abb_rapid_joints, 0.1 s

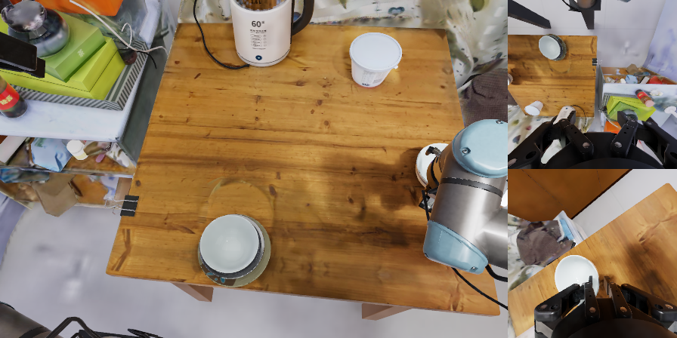R joints 75 -90 143 -161 -95 -75, 424 -301 60, 27 -16 -95, -82 47 -31, 28. L joints 72 -126 111 -102 -82 -17, 370 363 428, 47 -1 -88, -1 100 -1, 87. Camera 83 -6 758, 45 10 -89, 11 -99 -6
T_ROB_R: MoveAbsJ [75.5,-89.8,143.4,-161.2,-94.8,-75.3], vmax, fine, tool0;
T_ROB_R: g_MoveTo 27.7;
T_ROB_L: MoveAbsJ [72.2,-126.4,111.4,-101.9,-82.3,-16.7], vmax, fine, tool0;
T_ROB_L: g_MoveTo 87.0;

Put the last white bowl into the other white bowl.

T_ROB_R: MoveAbsJ [75.6,-89.8,143.4,-161.2,-94.8,-75.3], vmax, fine, tool0;
T_ROB_R: g_MoveTo 0.2;
